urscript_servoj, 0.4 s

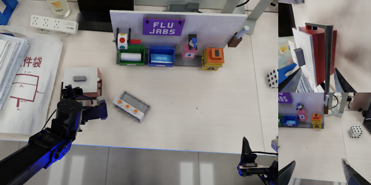R joints -1 25 34 -36 -6 -4, 233 -295 208, 87 7 -50, 9 -100 1, 83. L joints -23 87 34 12 -22 72, 368 221 58, 76 8 -64, -64 -6 -77, 56. Camera 162 13 759, 31 1 -95, 5 -100 1
servoj([-0.0227, 0.4415, 0.5975, -0.6327, -0.1081, -0.0756]) # right
rq_move(13) # right
servoj([-0.4101, 1.5229, 0.6013, 0.2159, -0.3806, 1.2641]) # left
rq_move(92) # left

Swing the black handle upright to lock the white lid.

rq_move(12) # right
servoj([-0.3853, 1.6084, 0.6238, 0.2948, -0.3519, 1.2852]) # left
rq_move(91) # left
